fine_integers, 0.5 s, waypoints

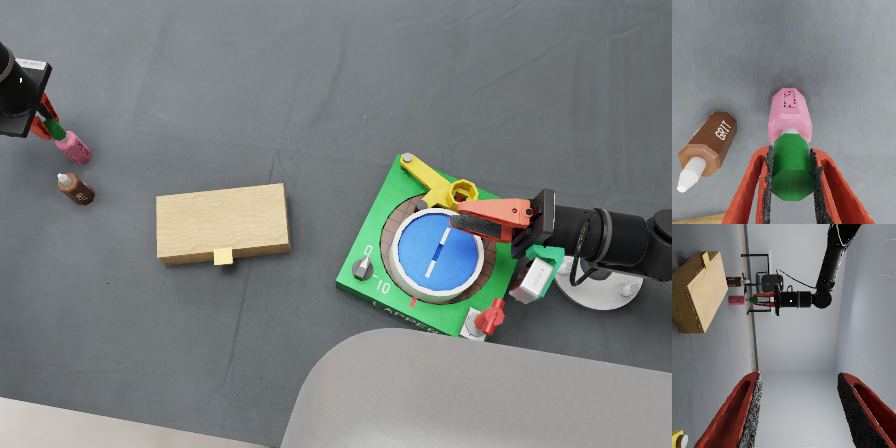R 386 -50 202, 1 100 0, 0 0 100, 43. L 478 532 97, 0 0 -100, 100 -2 0, 19. Camera 160 73 787, 31 4 -95, 13 -99 0
38572,-4953,20225,156,22108,22208,4339,47810,53244,9685,22424,21982,42,1940

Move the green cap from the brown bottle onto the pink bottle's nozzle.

38570,-4938,20234,162,22106,22217,4374,47798,53286,9043,22465,21973,10,568
